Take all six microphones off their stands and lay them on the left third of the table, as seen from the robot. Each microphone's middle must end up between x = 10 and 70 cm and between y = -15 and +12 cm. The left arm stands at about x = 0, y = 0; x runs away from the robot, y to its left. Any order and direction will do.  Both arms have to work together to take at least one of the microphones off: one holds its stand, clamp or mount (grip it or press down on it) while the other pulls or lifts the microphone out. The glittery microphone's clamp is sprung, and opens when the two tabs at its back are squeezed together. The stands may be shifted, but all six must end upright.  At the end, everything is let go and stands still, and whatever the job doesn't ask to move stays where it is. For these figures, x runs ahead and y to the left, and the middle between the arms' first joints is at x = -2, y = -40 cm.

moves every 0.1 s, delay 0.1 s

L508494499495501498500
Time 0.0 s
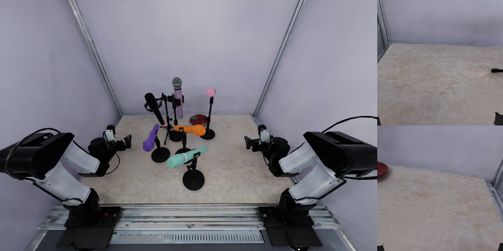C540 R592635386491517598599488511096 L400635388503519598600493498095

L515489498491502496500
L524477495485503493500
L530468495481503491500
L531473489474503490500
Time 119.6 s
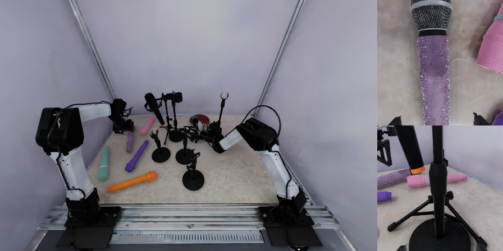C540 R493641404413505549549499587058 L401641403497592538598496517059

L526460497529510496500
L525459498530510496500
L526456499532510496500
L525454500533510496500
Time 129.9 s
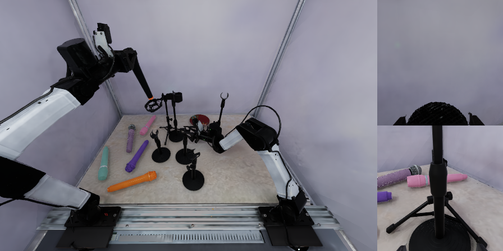C540 R493641404413505549549499587058 L439527400539482590591493459051

hold
hold
hold
hold
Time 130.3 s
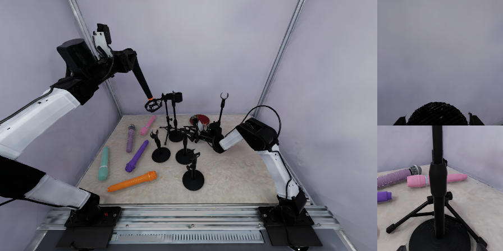C540 R493641404413505549549499587058 L439528400540483590591492458051

L499497499
L499496498
L499495498
L499495498
L489496495497498500490
L478497492492497501490
L467505489484494502490
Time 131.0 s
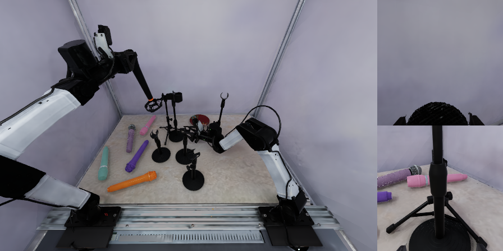C540 R493641404413505549549499587058 L437530400539485591591492460051

L461509485479493503490
L464519484477494503490
L469533488474494503490
L480537493477496502490
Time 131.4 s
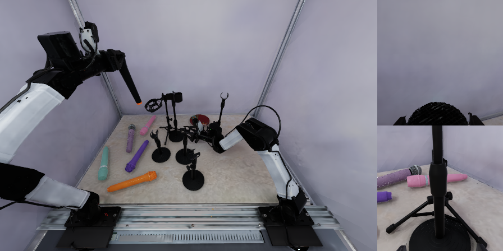C540 R493641404413505549549499587058 L424531398530501595595488470051

L484544498477497502490
L484545499477496501490
L483539500480496501490
L483542501479496501490
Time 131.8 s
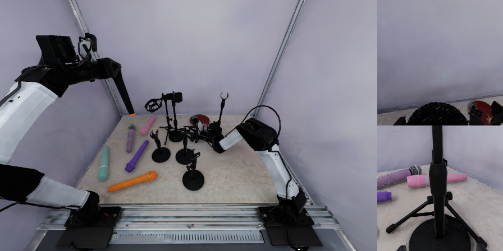C540 R493641404413505549549499587058 L418543397525521595596484478051

L484543502479496501490
L485542503480496501490
L485544503480496501490
L485545502480495501490
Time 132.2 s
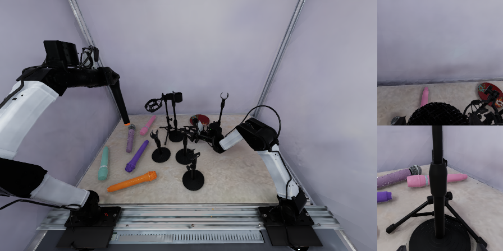C540 R493641404413505549549499587058 L412555398520537591597482486051

L485543502481496501490
L485546502480495501490
L483549502478495501490
L484549502479495501490
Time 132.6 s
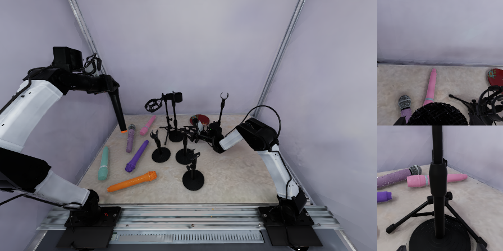C540 R493641404413505549549499587058 L407567400515552584598481494051

L483550501478494501490
L482549500479494501490
L482547499479494501490
L481548499479493501490
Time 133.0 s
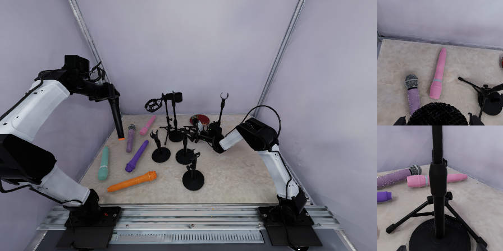C540 R493641404413505549549499587058 L402580401511566574598480502051

L480550499478493502490
L481547498479494502490
L481547497479494502490
L480546496479493502490
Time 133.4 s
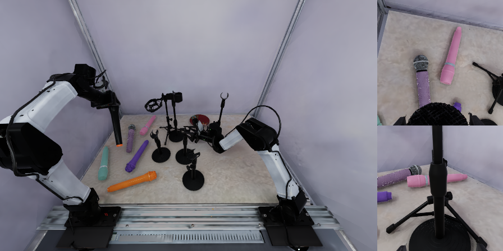C540 R493641404413505549549499587058 L397595402507579561598482511051

L481544496480494502490
L480544496479494502490
L480545495479494502490
L480545494479493502490
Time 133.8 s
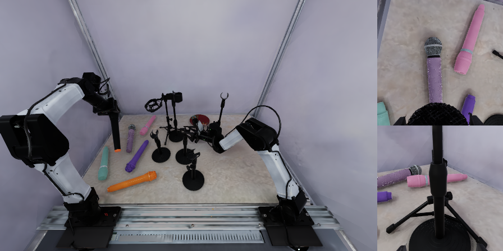C540 R493641404413505549549499587058 L392609404504588548597485519051

L481546492479493502490
L481546491479493502490
L480546491479494502490
L485533491483495502490
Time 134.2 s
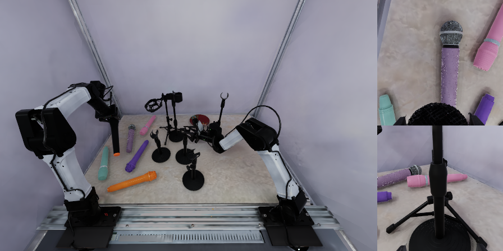C540 R493641404413505549549499587058 L386623404501594533596489527051

L485533490483495502490
L486534489483495502490
L484540489481495502490
L487535487482496502490
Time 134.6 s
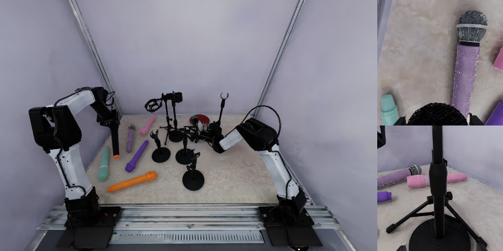C540 R493641404413505549549499587058 L382633405500597522594493532051

L487537486483495501490
L488536486484495501490
L488537487485495501490
L489534488486496501490
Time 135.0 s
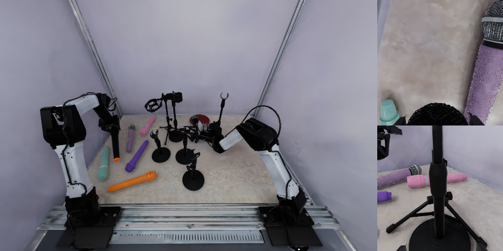C540 R493641404413505549549499587058 L379645404500599512593496537051

L492531489489497501490
L495524490492498501490
L497521490493499501490
L499524486492500501490
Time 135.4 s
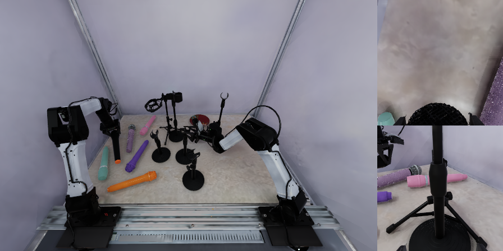C540 R493641404413505549549499587058 L377651405499600510592497539051

L499526483491500501490
L499525483490500501490
L499522484491500501490
L499521485491500500490
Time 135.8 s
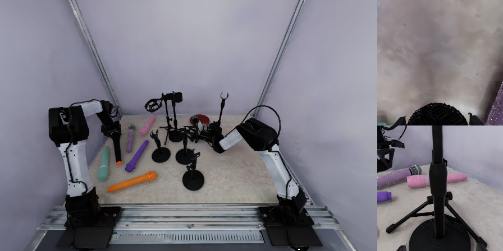C540 R493641404413505549549499587058 L377655405499600509592497539051

L500521483491500500490
L500520483490500500490
L500517482490500501490
L500515482490500501490
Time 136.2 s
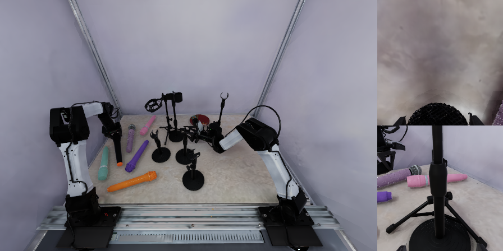C540 R493641404413505549549499587058 L377658405499600510592497539051

L500512482491500501490
L500512482490500500490
L500511481490500500490
L500510482490500500490
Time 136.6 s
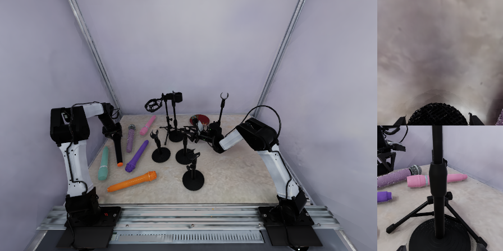C540 R493641404413505549549499587058 L377658406499600510592497539051

L500509482491500500490
L501506484492500500490
L501503489495500500490
L501501492497500500490
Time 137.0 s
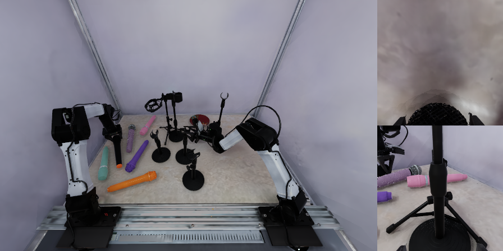C540 R493641404413505549549499587058 L377660402499600503592500539051

L501501496
L500501498
hold
hold
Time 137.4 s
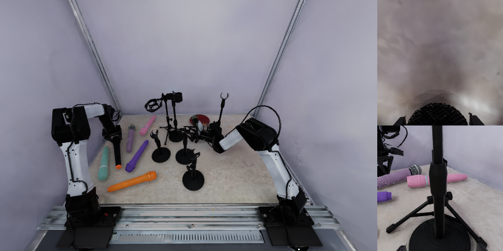C540 R493641404413505549549499587058 L377661401499600501592501539051

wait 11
L500499501500500500517
L500499501500500500517
L500499501500500500516
hold
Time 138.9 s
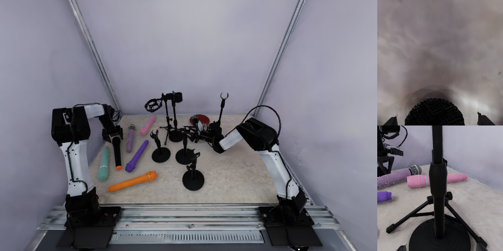C540 R493641404413505549549499587058 L377661401499600501592501539066

hold
hold
L500490502502500501500
L500482503504500501500
L500467502506500501500
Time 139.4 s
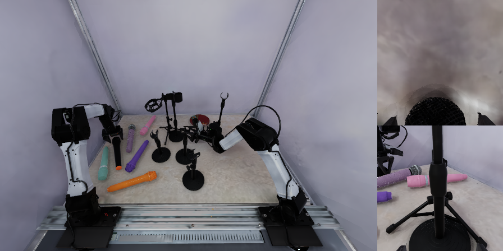C540 R493641404413505549549499587058 L377661400499600501592501539066

L499452503508500502500
L499435498508500502500
L499424494507500501500
L499424488505500501500
